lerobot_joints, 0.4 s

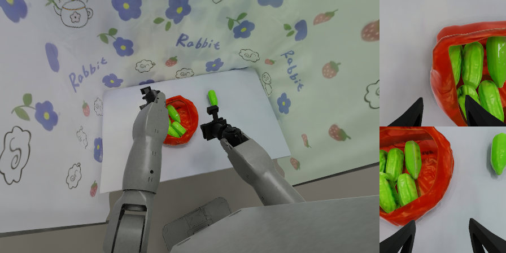R joints 19 -6 4 103 -16 -39 -8, 480 -209 169, 69 5 -72, -4 -99 -11, 59. L joints 21 0 -31 -68 59 54 -59, 637 -1 180, 34 9 -94, 1 -100 -9, 44. Torso joints -67. Base. Head -26 65. Camera 180 27 954, 38 -18 -91, -43 -90 0
{"right_j1.pos": 18.6, "right_j2.pos": -5.7, "right_j3.pos": 3.7, "right_j4.pos": 102.8, "right_j5.pos": -16.4, "right_j6.pos": -39.1, "right_j7.pos": -8.2, "right_grip.pos": 66, "left_j1.pos": 21.5, "left_j2.pos": -0.5, "left_j3.pos": -31.2, "left_j4.pos": -68.2, "left_j5.pos": 59.3, "left_j6.pos": 54.5, "left_j7.pos": -58.8, "left_grip.pos": 49, "t1.pos": -66.5, "forward.pos": 0.0, "left.pos": 0.0, "turn_left.pos": 0.0, "pan.pos": -25.6, "tilt.pos": 65.3}

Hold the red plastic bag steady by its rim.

{"right_j1.pos": 18.6, "right_j2.pos": -5.7, "right_j3.pos": 3.7, "right_j4.pos": 102.8, "right_j5.pos": -16.4, "right_j6.pos": -39.1, "right_j7.pos": -8.2, "right_grip.pos": 67, "left_j1.pos": 21.5, "left_j2.pos": -0.5, "left_j3.pos": -31.2, "left_j4.pos": -68.2, "left_j5.pos": 59.3, "left_j6.pos": 54.5, "left_j7.pos": -58.8, "left_grip.pos": 50, "t1.pos": -66.5, "forward.pos": 12.4, "left.pos": 1.7, "turn_left.pos": 0.7, "pan.pos": -25.6, "tilt.pos": 65.2}
